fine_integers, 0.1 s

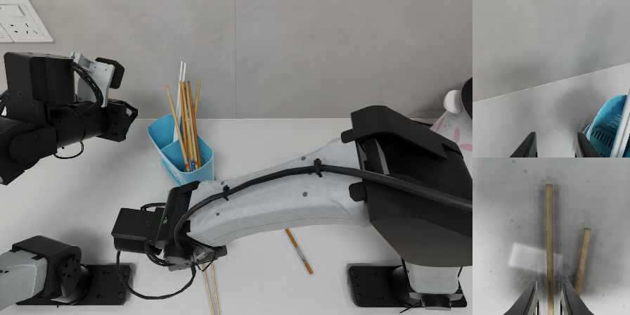R 69 83 23, 19 6 -98, 28 -96 -1, 18. L 295 229 185, 78 -21 -59, -26 -96 0, 28. Camera -81 1 572, 56 1 -83, 1 -100 -1
6942,8295,2271,-30587,-4387,-3053,1808,29513,22909,18549,26790,-3635,13553,2767

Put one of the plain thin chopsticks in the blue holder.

6939,8296,957,-30839,-4462,-3023,1940,29510,22908,18534,26794,-3636,13547,2816
